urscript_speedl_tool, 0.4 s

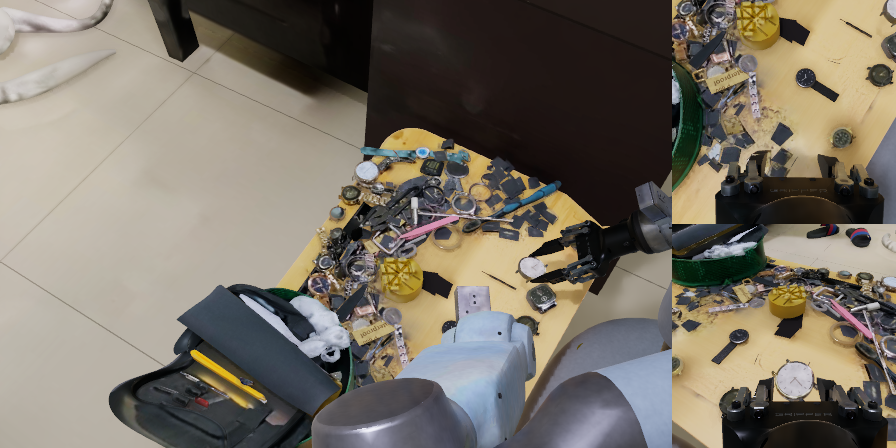R 325 1080 641, -76 65 5, 7 1 100, 46. L 162 1043 428, 0 96 29, 100 0 -1, 56. Camera 1149, 0 83 56, 100 0 0

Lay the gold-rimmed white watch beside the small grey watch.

speedl(in_tool([0.018, -0.107, 0.032, 0.39, 0.00, -0.36]), a=5) # right
rq_move(252) # right
speedl(in_tool([0.000, 0.000, 0.000, 0.00, 0.00, 0.00]), a=5) # left
rq_move(115) # left
